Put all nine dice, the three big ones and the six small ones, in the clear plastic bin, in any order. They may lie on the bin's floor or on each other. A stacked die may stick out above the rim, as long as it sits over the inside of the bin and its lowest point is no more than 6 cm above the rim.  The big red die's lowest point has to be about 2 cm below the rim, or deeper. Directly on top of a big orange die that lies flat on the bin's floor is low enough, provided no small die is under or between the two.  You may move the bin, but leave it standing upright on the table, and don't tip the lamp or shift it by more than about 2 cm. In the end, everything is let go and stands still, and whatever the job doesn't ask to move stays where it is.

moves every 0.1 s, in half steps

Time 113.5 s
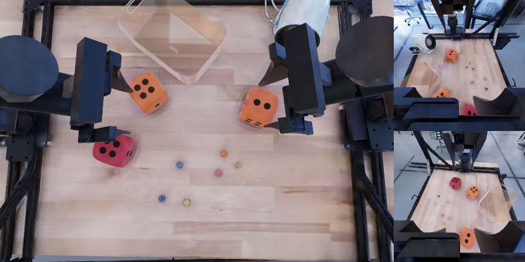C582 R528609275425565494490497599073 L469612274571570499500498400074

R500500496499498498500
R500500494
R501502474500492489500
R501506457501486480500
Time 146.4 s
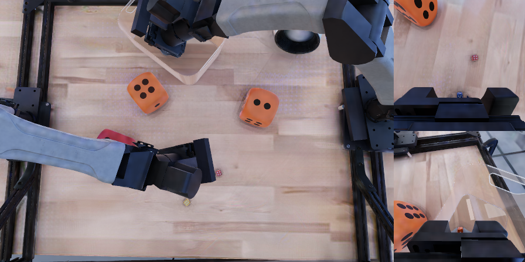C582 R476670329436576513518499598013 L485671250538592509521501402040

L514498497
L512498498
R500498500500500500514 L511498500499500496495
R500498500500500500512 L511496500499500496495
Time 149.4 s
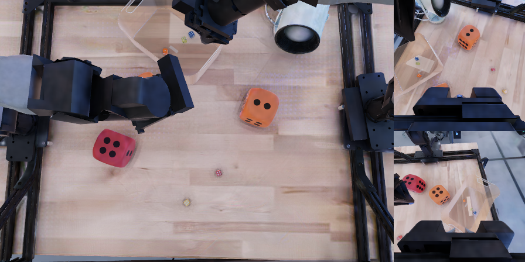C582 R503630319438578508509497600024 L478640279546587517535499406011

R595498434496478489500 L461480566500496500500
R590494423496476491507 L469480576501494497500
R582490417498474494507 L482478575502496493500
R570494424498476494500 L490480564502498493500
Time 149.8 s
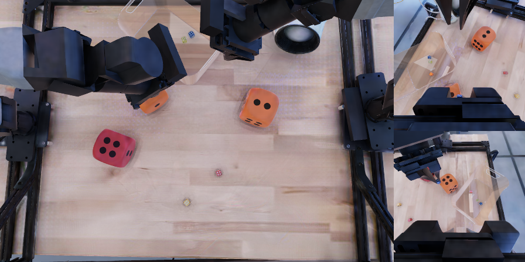C582 R516630308442581502500497600031 L475640293544587521542501409011

R564500420497476493505 L504480561501498491500
R558504416497478493505 L520478563501498487500
R552508423497480493500 L526478557501498487500
R546518418499482492506 L540478560501498487500
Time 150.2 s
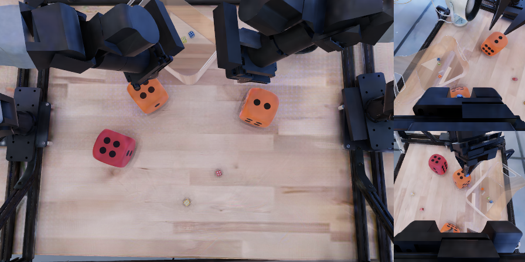C582 R521630296444583496489498599036 L475640303545586524546501411011

R536524420499484492506 L552480559502498489500
R532530421499486492500 L559476559503496486500
R520536424500488494500 L561478558503496486500
R512540429500490496500 L562478556503496486500
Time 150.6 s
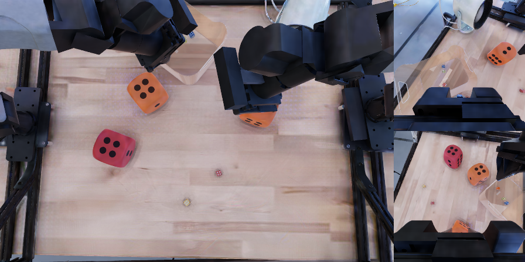C582 R524634282449585489478499598041 L481640312546585527550501413011

R502546431501492497500 L566480554504496488500
R495540448 L552480542504498488500
R487548449501496497500 L552490540502498489500
R484556446502496495500 L555498543503496490500
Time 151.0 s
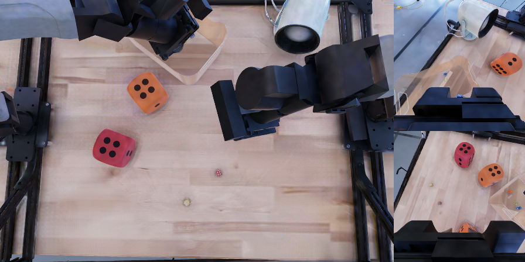C582 R523639271451586487473499596041 L489641319547583529553500415011

R480562435502494495500 L567506552503494490500
R484550446501494497500 L554502541503496490500
R476542447500496500500 L548510537503496490500
R466536444501496502500 L548514537504496488500
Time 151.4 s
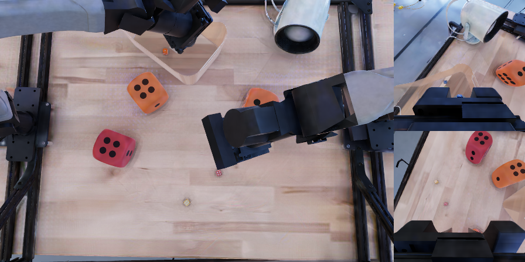C582 R522647262456588485468500595041 L496646324547583531555500416011

R460540434501494502500 L559524544504494488500
R463530441499494503500 L551518538504494488500
R463530443500494504500 L543524533503494490500
R460532445500496504500 L536526527505494490500
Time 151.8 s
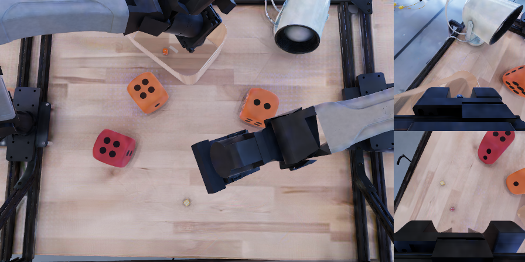C582 R518653252459590484464500593041 L501654328548582532556500417011

R454542436500496504500 L539534528504494488500
R467536446 L531522525505494490500
R476542460499496503500 L521532522503494490500
R478540476 L513536517503494492500
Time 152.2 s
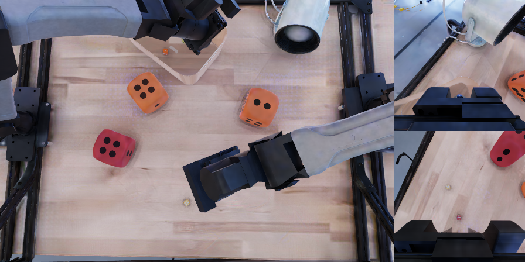C582 R515659244460590483461500592041 L505659330549581532556499417011

R475542480 L508544514502496493500
R478536483 L500544511
R484532485498500505500 L499538509
R485528489498500507500 L502524510
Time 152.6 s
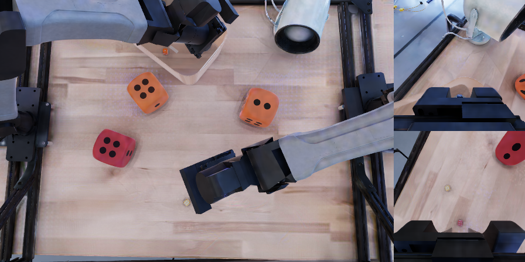C582 R514665243460590483461500592041 L505666330551580533556499417011

R487528494 L502516510
R492532497 L498518507
R499536498 L496520506
R504538500 L493522505
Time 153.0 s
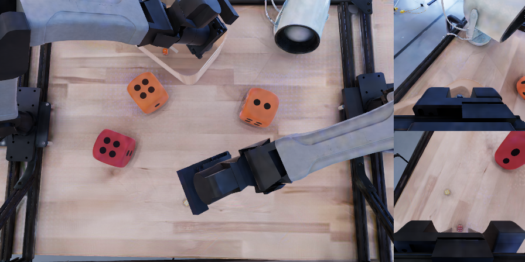C582 R511666241457589482461499592041 L506667331552578534556498417011

R510540503 L493520505
R511542502 L493516505
R514538503 L493512505
R514532503 L493510505
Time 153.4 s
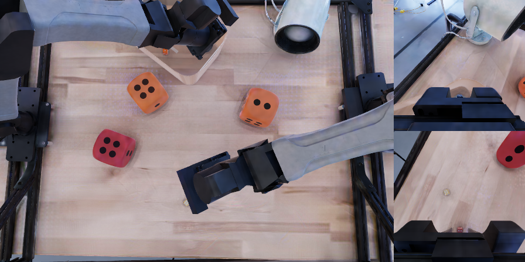C582 R510669241457588482461499592041 L506668331552578534556498417011

R514528503 L493510505
R511524502 L493510505
R511524502 L493510503
R511522502 L494508502
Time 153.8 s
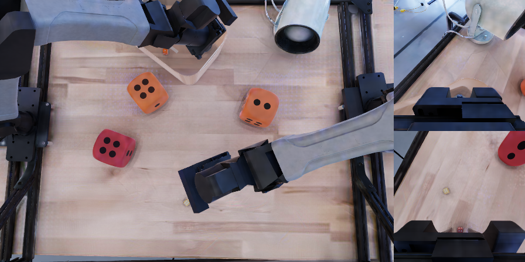C582 R511671242457589483461499592041 L506669332551579534557498418011

R509514501 L497504499
R503506501
hold
R497496499
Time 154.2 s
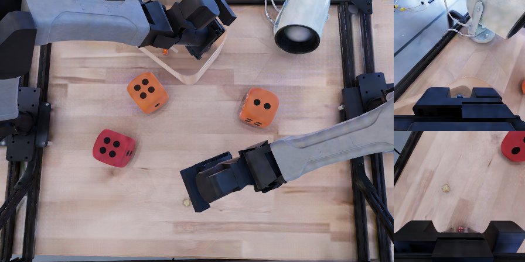C582 R512672242458589483461499592041 L505670332551579534557498418011

hold
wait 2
R500498500500500500495 L500498500500500500514
R500498500500500500495 L500498500500500500514
R500498500500500500489 L500498500500500500510
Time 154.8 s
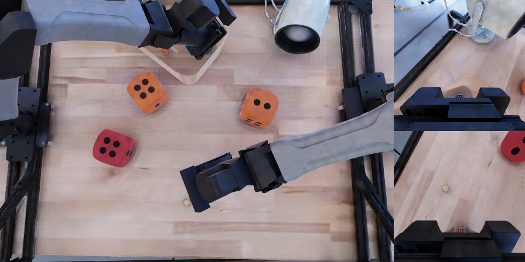C582 R512672242458589483461499592033 L505670332551579534557498418026

R501498502500500500489
R500498500500500500495
R501498502500500500490
R501498502499500498489
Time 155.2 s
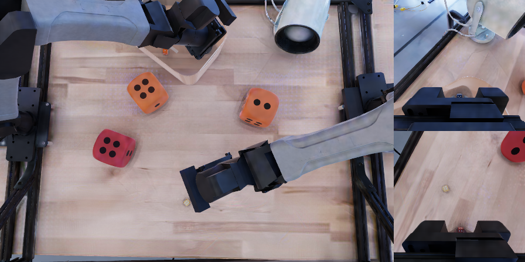C582 R512672242458589483461499592015 L505670332551579534557498418025

R500498500499500498490
hold
hold
hold
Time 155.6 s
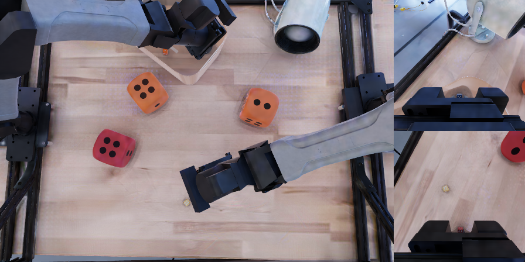C582 R512672242458589483461499592012 L505670332551579534557498418025

R500494500 L500494500
R500492500 L500488500
R501470504 L497462497
R504450505 L494434496
R511420524499500503495 L485394489
R515388539498498507505 L481352484
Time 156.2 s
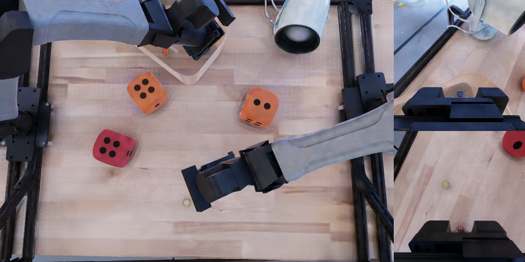C582 R515670243461591484461499592011 L503668330548582532558499418025

R506394534495500510500 L491356488504500494500
R515394556496498512500 L479346474503500492500
R534408573498496507500 L456356452
R553414593499496503500 L425370421498502507500
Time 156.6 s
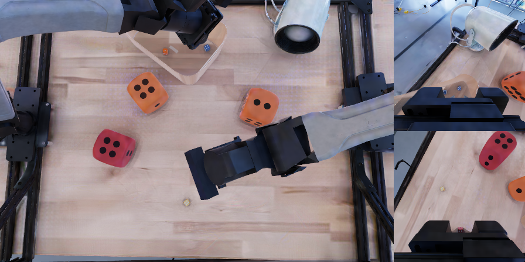C582 R515654252455588484464498593011 L501648328552578534558497419025

R557408605 L412376403497502510500
R548420593497494503500 L409408402495502510500
R545438579497490503500 L410440410494500513500
R546458566498488501500 L412464420493500515500
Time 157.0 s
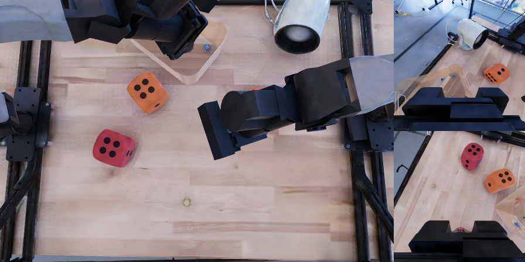C582 R519642268451586485467498594011 L492633314553579532556496417025

R540476543499488498500 L429480442496498517500
R533480547498490501500 L432484438497498514500
R528482556497490503500 L433484431497498510500
R527480567498492505500 L428484423497500510500
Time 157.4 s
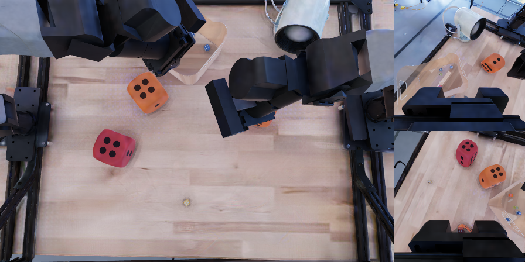C582 R523640277452586485467498594011 L485632305548582530556498417025

R517480573498492507500 L432482417497500508505
R508484567497490510500 L438480416498500507505
R505488558497488510500 L443486423498498507500
R494488558497488510500 L446490420497498508505
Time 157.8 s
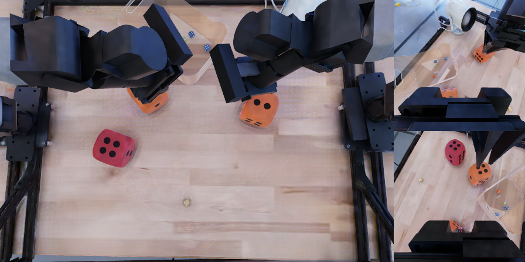C582 R523639289450585485468498595011 L480631293547583528554498416029

R481488556497488510500 L450492419497496508505
R474488549497490510500 L454490425497496508500
R456490549497490510500 L461496425498496507505
R446490548497490510500 L465502425498496507505
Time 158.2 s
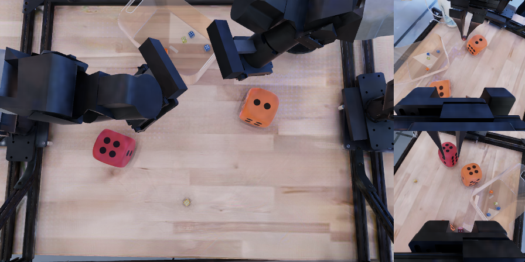C582 R520638299447583484468498595011 L476632278545586526553498415037

R442490545497492510500 L470504428498496507500
R437490543497492510500 L479516427499496509500
R436490539497492510500 L488528430499496509500
R429490538497492510500 L496538429500496511500
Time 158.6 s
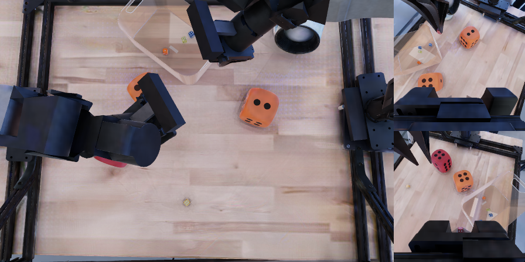C582 R510638307444581483468497595011 L475636265543587524552498415038

R450492527497494508500 L498526449498496507500
R450498526496494506500 L506518448500496504506
R446502522496494506500 L517514442498496501506
R428504530497494508500 L523520431
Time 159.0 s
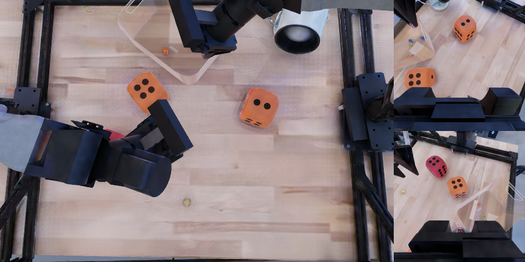C582 R501638311442580482467498595011 L476642256539589524553499415044

R445506523498496505500 L515518439499500503500
R446514522498496505500 L520518441
R445522523498496505500 L529514440498498501500
R432530528496496506500 L535520429
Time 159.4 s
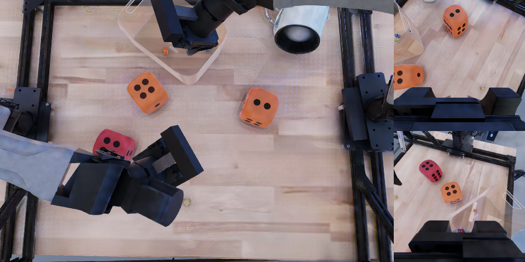C582 R493641314441579482467497595011 L479646248538590523553499415044

R446526522498496505500 L522516440498500501500
R452534520498496505500 L518520440499500503500
R453536518498496507500 L522520440497498503500
R440542523499496509500 L533522430497498503500
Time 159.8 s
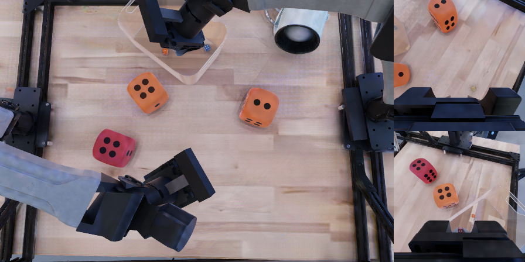C582 R487647317442579481467499595011 L484652238537590522553499415044

R448536520500498511500 L521518443
R456548519500498511500 L512526448500502506500
R463552516500498511500 L508530454500502506500
R463554516501498513500 L513532456500500506500
